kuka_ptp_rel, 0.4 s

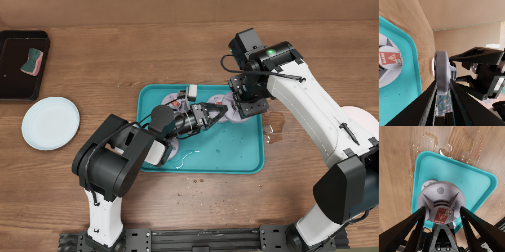R joints 22 108 94 -71 -1 96, 353 -110 153, 9 6 -99, -96 -27 -10, 62. L joints -28 122 40 80 45 -82, 344 -60 129, 31 -95 -1, -11 -5 99, 23. Camera 63 35 809, 33 0 -94, -3 -100 -1

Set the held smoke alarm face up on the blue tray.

R: PTP_REL {A1 -0.06, A2 -0.06, A3 0.21, A4 0.19, A5 -0.15, A6 0.15}
R: GRIP(0.0)
L: PTP_REL {A1 0.12, A2 -0.08, A3 0.16, A4 0.15, A5 0.59, A6 0.18}
L: GRIP(0.0)
